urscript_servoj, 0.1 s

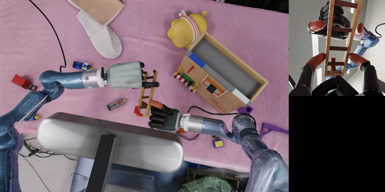R joints 60 -78 0 -64 39 -63 41, 365 -15 256, 10 75 65, 2 65 -76, 47, tips 29 97 122, 23 136 141, 4 69 73, -14 77 67, -32 79 67. L joints -48 -101 -58 -44 -6 -67 135, 423 -5 257, 13 -60 -79, 9 -78 61, 60, tips -16 83 130, -3 136 152, 7 71 81, 25 77 72, 45 80 77. Camera 228 -36 1111, 18 4 -98, 20 -98 0
servoj([1.0532, -1.3661, 0.0043, -1.1168, 0.6753, -1.1071, 0.7087]) # right
rq_move(140) # right
set_thumb([0.029, 0.097, 0.122]) # right
set_index([0.023, 0.136, 0.141]) # right
set_middle([0.004, 0.069, 0.073]) # right
set_ring([-0.014, 0.077, 0.067]) # right
set_little([-0.032, 0.079, 0.067]) # right
servoj([-0.8459, -1.7667, -1.0076, -0.7718, -0.1045, -1.1752, 2.3481]) # left
rq_move(100) # left
set_thumb([-0.016, 0.083, 0.130]) # left
set_index([-0.003, 0.136, 0.152]) # left
set_middle([0.007, 0.071, 0.081]) # left
set_ring([0.025, 0.077, 0.072]) # left
set_little([0.045, 0.080, 0.077]) # left

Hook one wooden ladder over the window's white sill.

rq_move(255) # right
servoj([-0.8544, -1.7782, -1.0113, -0.7478, -0.1066, -1.1905, 2.3503]) # left
rq_move(195) # left
set_thumb([-0.017, 0.089, 0.124]) # left
set_index([-0.003, 0.128, 0.151]) # left
